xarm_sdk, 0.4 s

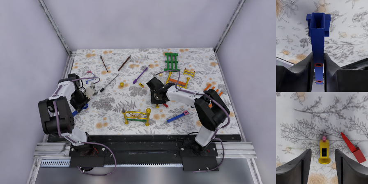R 285 -93 38, 44 4 -90, 8 -100 -1, 37. L 226 389 53, -1 1 -100, -69 -72 0, 13. Camera -180 10 949, 51 2 -86, 0 -100 -2
right.set_servo_cartesian([285.5, -93.3, 37.7, -179.4, -26.0, 4.2])
right.set_gripper_position(364)
left.set_servo_cartesian([225.9, 388.5, 52.6, 179.9, 0.9, -43.9])
left.set_gripper_position(129)

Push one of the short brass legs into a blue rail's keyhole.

right.set_servo_cartesian([283.3, -95.2, 20.3, -180.6, -24.6, 5.1])
right.set_gripper_position(370)
left.set_servo_cartesian([226.4, 388.6, 52.5, 180.0, 0.9, -43.9])
left.set_gripper_position(0)
